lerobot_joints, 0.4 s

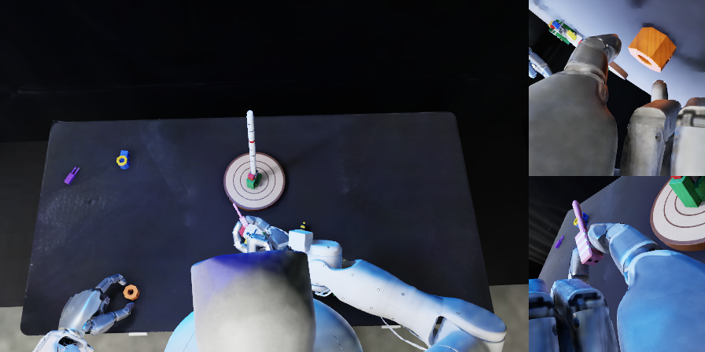R joints 34 -42 20 107 98 -17 -11, 375 47 137, 85 52 8, 52 -85 3, 10, tips -42 -85 197, -41 -103 197, -26 -75 100, -5 -78 94, 13 -85 83. L joints 107 -105 -76 104 -74 -42 27, 216 346 31, 31 -64 -71, 90 44 0, 48, tips -48 69 198, -48 127 199, -25 76 99, -4 79 94, 15 84 84. Camera 67 -8 1231, 36 0 -93, -1 -100 -1
{"right_j1.pos": 34.1, "right_j2.pos": -42.4, "right_j3.pos": 20.5, "right_j4.pos": 106.6, "right_j5.pos": 97.6, "right_j6.pos": -17.3, "right_j7.pos": -10.6, "right_grip.pos": 11, "right_thumb_x.pos": -42.1, "right_thumb_y.pos": -84.9, "right_thumb_z.pos": 196.8, "right_index_x.pos": -41.4, "right_index_y.pos": -102.6, "right_index_z.pos": 197.0, "right_middle_x.pos": -25.7, "right_middle_y.pos": -75.5, "right_middle_z.pos": 100.0, "right_ring_x.pos": -4.7, "right_ring_y.pos": -78.0, "right_ring_z.pos": 93.8, "right_little_x.pos": 13.4, "right_little_y.pos": -84.8, "right_little_z.pos": 83.4, "left_j1.pos": 106.7, "left_j2.pos": -105.5, "left_j3.pos": -76.4, "left_j4.pos": 104.1, "left_j5.pos": -74.4, "left_j6.pos": -41.9, "left_j7.pos": 26.5, "left_grip.pos": 50, "left_thumb_x.pos": -47.6, "left_thumb_y.pos": 68.6, "left_thumb_z.pos": 198.2, "left_index_x.pos": -47.9, "left_index_y.pos": 126.6, "left_index_z.pos": 199.4, "left_middle_x.pos": -24.5, "left_middle_y.pos": 76.5, "left_middle_z.pos": 99.5, "left_ring_x.pos": -4.3, "left_ring_y.pos": 78.6, "left_ring_z.pos": 94.1, "left_little_x.pos": 14.8, "left_little_y.pos": 84.2, "left_little_z.pos": 84.0}

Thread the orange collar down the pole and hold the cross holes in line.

{"right_j1.pos": 34.1, "right_j2.pos": -42.4, "right_j3.pos": 20.5, "right_j4.pos": 106.6, "right_j5.pos": 97.6, "right_j6.pos": -17.3, "right_j7.pos": -10.6, "right_grip.pos": 0, "right_thumb_x.pos": -42.1, "right_thumb_y.pos": -84.9, "right_thumb_z.pos": 196.9, "right_index_x.pos": -41.4, "right_index_y.pos": -102.6, "right_index_z.pos": 197.0, "right_middle_x.pos": -25.7, "right_middle_y.pos": -75.4, "right_middle_z.pos": 100.1, "right_ring_x.pos": -4.7, "right_ring_y.pos": -78.0, "right_ring_z.pos": 93.8, "right_little_x.pos": 13.4, "right_little_y.pos": -84.9, "right_little_z.pos": 83.4, "left_j1.pos": 114.0, "left_j2.pos": -106.1, "left_j3.pos": -82.5, "left_j4.pos": 102.7, "left_j5.pos": -76.0, "left_j6.pos": -41.2, "left_j7.pos": 25.8, "left_grip.pos": 50, "left_thumb_x.pos": -47.6, "left_thumb_y.pos": 68.6, "left_thumb_z.pos": 198.2, "left_index_x.pos": -47.9, "left_index_y.pos": 126.6, "left_index_z.pos": 199.4, "left_middle_x.pos": -24.6, "left_middle_y.pos": 76.5, "left_middle_z.pos": 99.4, "left_ring_x.pos": -4.3, "left_ring_y.pos": 78.6, "left_ring_z.pos": 94.1, "left_little_x.pos": 14.8, "left_little_y.pos": 84.2, "left_little_z.pos": 84.0}
